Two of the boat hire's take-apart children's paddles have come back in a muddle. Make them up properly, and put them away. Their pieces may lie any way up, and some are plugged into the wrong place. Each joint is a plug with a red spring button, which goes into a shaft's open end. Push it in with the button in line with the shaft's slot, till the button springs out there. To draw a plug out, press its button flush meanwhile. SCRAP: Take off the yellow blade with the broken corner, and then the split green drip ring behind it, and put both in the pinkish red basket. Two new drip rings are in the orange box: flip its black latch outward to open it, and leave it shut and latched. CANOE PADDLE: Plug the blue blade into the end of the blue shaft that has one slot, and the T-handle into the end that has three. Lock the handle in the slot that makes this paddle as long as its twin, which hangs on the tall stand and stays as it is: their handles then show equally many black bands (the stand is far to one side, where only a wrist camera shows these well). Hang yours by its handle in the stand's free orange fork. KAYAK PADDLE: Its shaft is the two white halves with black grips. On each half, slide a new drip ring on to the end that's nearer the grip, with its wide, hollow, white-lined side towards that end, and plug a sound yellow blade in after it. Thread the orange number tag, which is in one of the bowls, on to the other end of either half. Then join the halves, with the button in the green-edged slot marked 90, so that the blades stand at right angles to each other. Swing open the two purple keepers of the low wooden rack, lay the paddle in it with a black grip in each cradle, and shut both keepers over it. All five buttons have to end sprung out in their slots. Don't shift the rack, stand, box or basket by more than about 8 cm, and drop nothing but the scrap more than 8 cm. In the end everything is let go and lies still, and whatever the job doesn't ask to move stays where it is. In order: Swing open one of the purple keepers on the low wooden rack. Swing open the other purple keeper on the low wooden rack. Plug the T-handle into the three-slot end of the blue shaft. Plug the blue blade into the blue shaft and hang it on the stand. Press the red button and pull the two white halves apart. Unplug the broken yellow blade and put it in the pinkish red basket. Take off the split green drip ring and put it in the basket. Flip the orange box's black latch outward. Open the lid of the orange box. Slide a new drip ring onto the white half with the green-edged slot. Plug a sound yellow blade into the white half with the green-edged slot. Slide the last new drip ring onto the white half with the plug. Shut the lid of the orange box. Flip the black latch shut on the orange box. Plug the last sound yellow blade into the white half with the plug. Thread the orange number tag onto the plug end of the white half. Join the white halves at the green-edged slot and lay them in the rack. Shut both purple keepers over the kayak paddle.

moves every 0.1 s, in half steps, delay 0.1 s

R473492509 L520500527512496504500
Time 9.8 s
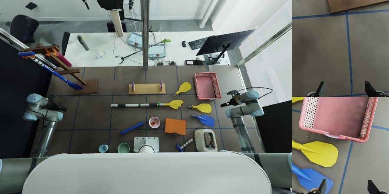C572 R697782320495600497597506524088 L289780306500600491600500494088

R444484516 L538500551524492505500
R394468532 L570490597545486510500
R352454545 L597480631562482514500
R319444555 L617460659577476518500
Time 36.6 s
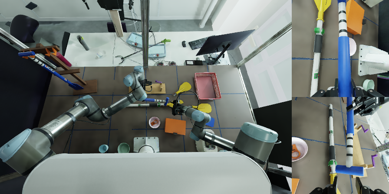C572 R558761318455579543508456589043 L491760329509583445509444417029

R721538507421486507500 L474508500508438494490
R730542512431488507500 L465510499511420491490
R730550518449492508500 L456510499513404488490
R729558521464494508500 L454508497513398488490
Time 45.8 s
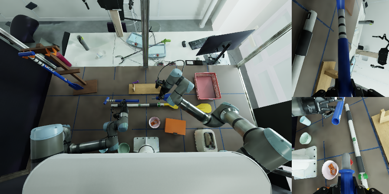C572 R523751329468588465514540590027 L446770331491549587473415545029

R365510497494496496490
R386516497
R403520496
R427516495
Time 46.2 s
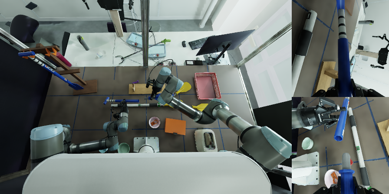C572 R509752329470588463513542590027 L446770331491549587473415545029

R445514497
R462510496
R475506497
R484504498
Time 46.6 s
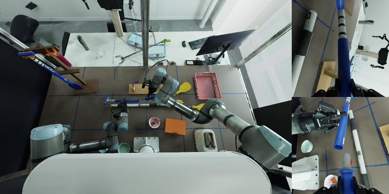C572 R502754329470588463513542590027 L446770331491549587473415545029

R490502497
R493500499
R495500498
hold
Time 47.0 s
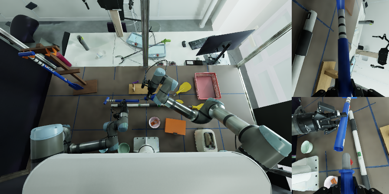C572 R501754329470588463513542590027 L446770331491549587473415545029

hold
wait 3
R498494486502506495490
R497488471505512491490
R495486461506516489490
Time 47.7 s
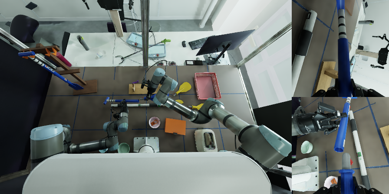C572 R500754329471588463514542590027 L446770331491549587473415545029

R493484455506518489490
R496488463506516489490
R496490469505512491490
R500494478504508494490
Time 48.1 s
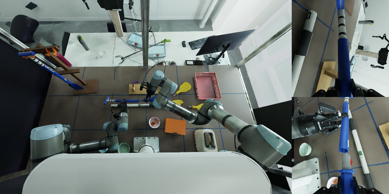C572 R499752324472590467521539590027 L446770331491549587473415545029

R501498487502506495490
R501500493
R503502497
hold
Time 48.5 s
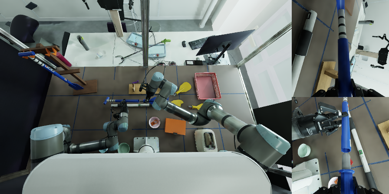C572 R499752322474591469525537589027 L446770331491549587473415545029

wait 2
R492502501500498500490
R482504503502496499490
R472508505
R464510506
R452514509
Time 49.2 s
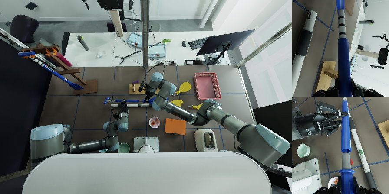C572 R497752322475592470525537590027 L446770331491549587473415545029

R443518508
R439520510
R438522508
R448518506
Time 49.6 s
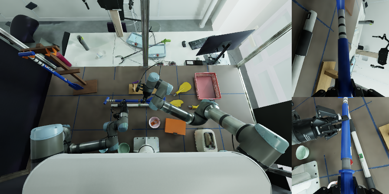C572 R491755323475592470524536590027 L445771331491549587473415545029

R457514505
R471508503
R482504503
R488502503
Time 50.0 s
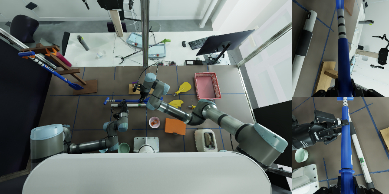C572 R486756323475592470524536590027 L445770331491549587473415545029

R493500503
R494500502
R496498500
R496498500
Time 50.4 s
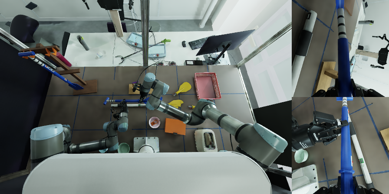C572 R486757324475592470524536590027 L445771331491549587473415545029

R496498500
R504494498
R512492497
R516490498
R519490499
R518494501
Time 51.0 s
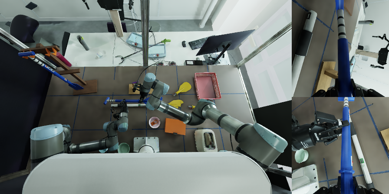C572 R486756323475592470524536590027 L446770331491549587473415545029

R514496503
R512498502 L496502500
R510500504 L496502500
R509500505 L494502500
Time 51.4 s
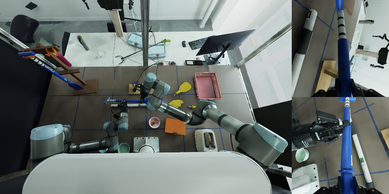C572 R487755323475592470523536590027 L446770331492549587472415545029

R509500505 L494504500
R509500505 L494504500
R509500505 L494504500
R502502506499500498530 L494504500
R494504507499500498530 L494504500
R495504509499500498530 L494504500
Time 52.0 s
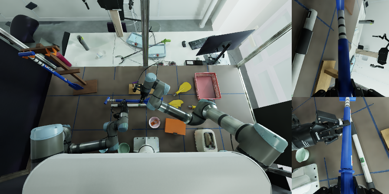C572 R487755323475592469523536590027 L446770331492549587472415545029

R497502508500502500530 L494504500
R504470516502500499525 L496502502
R514440523503500501510
R524404533
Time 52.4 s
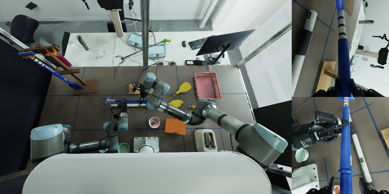C572 R487755324475592470524536590057 L446770331491549587473415545029

R532376541
R531382539 L478478500493494509490
R530392535 L458456498487490521490
R521424524 L422414493473480539490
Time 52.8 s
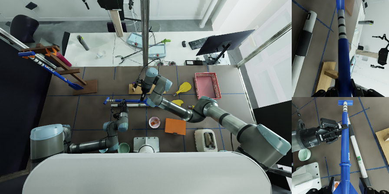C572 R490743328475592470524536590056 L445770331490549586474415546029

R513450516 L392378490462472555490
R508470510 L365350488454464566490
R504484505 L347332485449460575490
R502490504 L332324487444456579490
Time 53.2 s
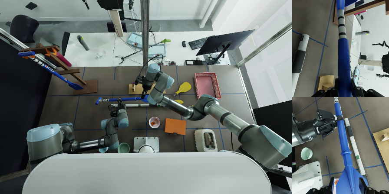C572 R492736330475592470524536590056 L434758331471557577486418555029

R501492502 L323322490441454583490
R501494502 L312332501438452586490
L306340512437452589490
L299362531435450589490
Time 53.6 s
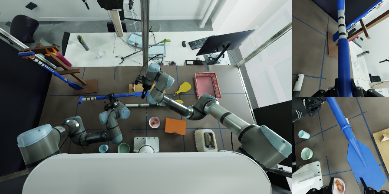C572 R492735330475592470524536590056 L413738331438556555502431572029

L294378546436450591490
L290402562437450589490
L287420576439452588490
L285436588438452586490
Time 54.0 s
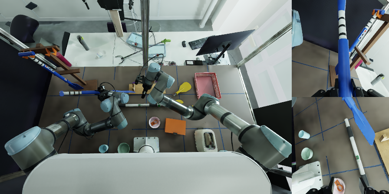C572 R492735330475592470524536590056 L388723336411537527507454589029

L285448597440454585490
L286456601440454585490
L287460602441454583490
L304466596445458577490
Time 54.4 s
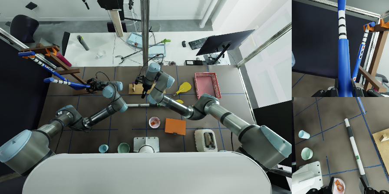C572 R492735330475592470524536590056 L359716349400501500500482598029

L320468589449462571490
L355474573459468558490
L383480559467476546490
L423486540478484531490
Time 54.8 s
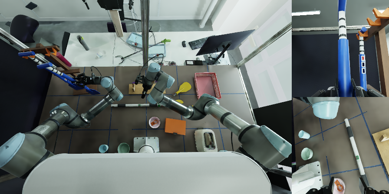C572 R492735330475592470524536590056 L340713359404475488488499599029

L454490525488490518490
L477494514493494509490
L490496506
L497498503
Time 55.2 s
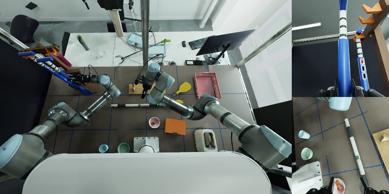C572 R492735330475592470524536590056 L333712362408465485483504598029

hold
hold
hold
hold
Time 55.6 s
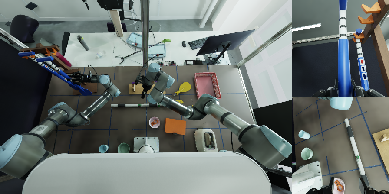C572 R492735330475592470524536590056 L333712363408464485482505598029

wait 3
L496494523502504499490
L491488547504506500490
L488484572504508500490
L484484587505506502490
L485488595503504501490
L486492597
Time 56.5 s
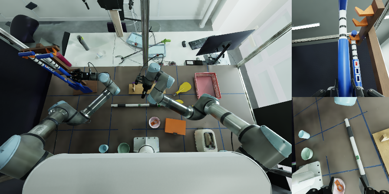C572 R492735330475592470524536590056 L332710371408464487485503599029

L487504585
L489514574
L491526551
L494536533
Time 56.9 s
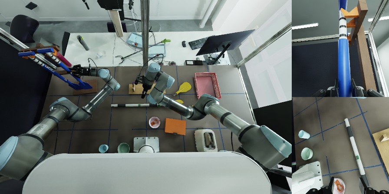C572 R492735330475592470524536590056 L330710380408464487485503599029

L497536519
L497534510
L500528504
L503520501
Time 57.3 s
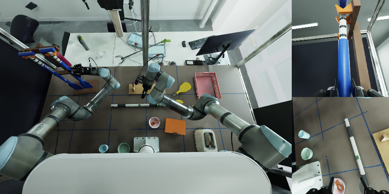C572 R492735330475592470524536590056 L329714383408464487485503599029

L502514499
L502508499
L502506499
L502506499
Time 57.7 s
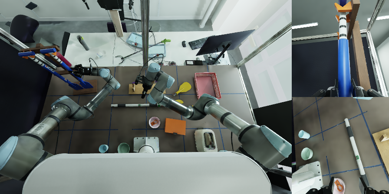C572 R492735330475592470524536590056 L329715383408464487485503599029

L502506499
L502504499
hold
hold
hold
